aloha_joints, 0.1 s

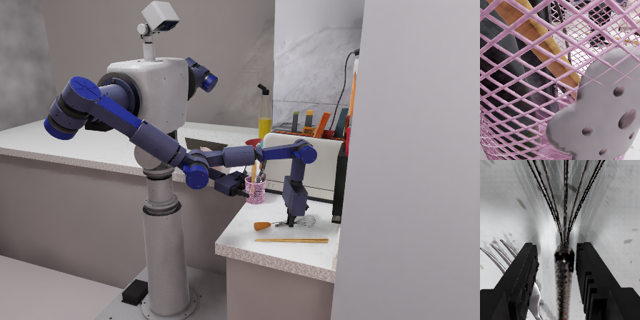R joints -44 114 76 -43 -5 98 0, 536 -11 17, -7 -2 -100, 45 -89 -2, 21. L joints 122 107 -63 -97 8 -12 19, 344 145 37, 94 -34 -8, -34 -94 1, 81. Camera 756 -1148 670, -32 88 -34, 94 34 0
[2.134, 1.860, -1.106, -1.693, 0.133, -0.208, 0.339, 0.99, -0.761, 1.994, 1.332, -0.746, -0.090, 1.703, 0.001, 0.25]

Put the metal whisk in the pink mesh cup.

[2.134, 1.860, -1.106, -1.693, 0.133, -0.208, 0.339, 0.90, -0.761, 1.993, 1.332, -0.746, -0.090, 1.703, 0.001, 0.24]
